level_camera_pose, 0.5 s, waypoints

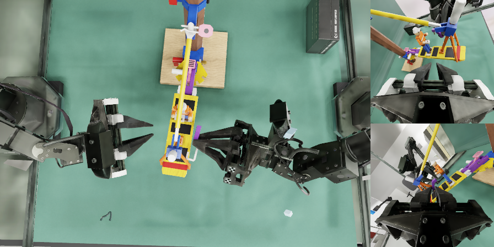R 12 601 70, -96 3 27, 21 70 69, 9. L -97 614 91, 83 50 23, 8 30 -95, 14. Camera 795, -3 98 17, 100 3 0
R503650267404503527521570569009 L476654273583550523508530405014

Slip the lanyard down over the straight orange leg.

R503651268404508527525567569007 L476654273583550524509530405015
